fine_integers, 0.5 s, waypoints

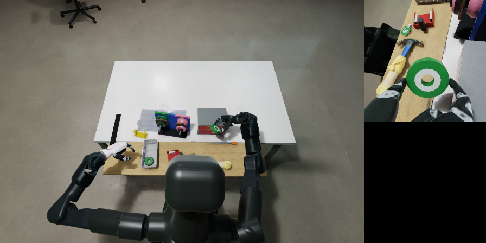R 557 -149 161, -38 52 -76, 92 28 -27, 67, tips 8 78 177, 8 162 189, -5 90 119, -23 94 124, -42 95 121. L 368 326 175, -14 -48 -87, 97 -24 -2, 39, tips -14 106 165, -14 169 173, 1 110 113, 22 112 112, 38 116 113. Camera -89 12 1257, 53 4 -85, 4 -100 -1
55687,-14943,16125,-15542,-18964,-2257,6696,786,7816,17659,763,16190,18858,-452,9002,11948,-2344,9411,12436,-4196,9536,12120,36782,32592,17510,21849,17140,-6039,3866,-1396,10644,16515,-1383,16890,17303,99,10978,11258,2155,11179,11235,3783,11553,11283

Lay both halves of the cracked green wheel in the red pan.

47278,-16342,15231,-12250,-14162,-3710,5525,787,7751,17667,762,16215,18854,-452,9002,11947,-2344,9412,12436,-4194,9539,12103,36782,32570,17520,21857,17123,-6035,4242,-1396,10643,16515,-1383,16874,17303,99,10978,11257,2155,11179,11235,3781,11554,11270
